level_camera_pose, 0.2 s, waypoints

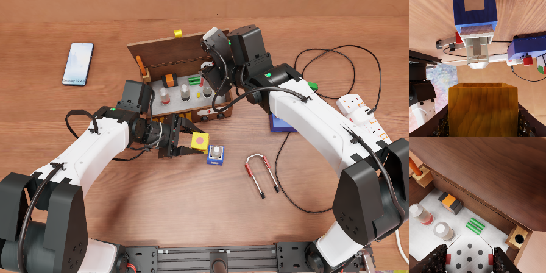R 12 619 392, -51 67 54, 71 -3 70, 39. L -13 662 210, 88 48 -6, 11 -9 99, 42. Camera 792, 0 95 32, 100 0 0
R503655348449567554571497570039 L497665303588548494511491599042

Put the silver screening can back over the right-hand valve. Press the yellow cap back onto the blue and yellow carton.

R504655348449567554571497570033 L497665302588547495511489599034
